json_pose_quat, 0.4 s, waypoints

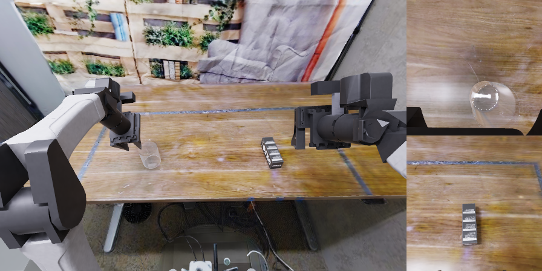R 338 -253 230, 74 0 -68, 1 -100 1, 73. L 428 270 128, 41 -6 -91, 5 -99 9, 42. Camera 1 34 624, 69 -1 -72, -3 -100 -2
{"right": {"position": [0.338, -0.253, 0.230], "rotation": [0.004, 0.916, 0.005, 0.402], "gripper": 0.073}, "left": {"position": [0.428, 0.270, 0.128], "rotation": [0.039, 0.977, 0.032, 0.209], "gripper": 0.042}}

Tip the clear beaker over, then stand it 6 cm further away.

{"left": {"position": [0.455, 0.271, 0.081], "rotation": [0.039, 0.975, 0.031, 0.215]}}
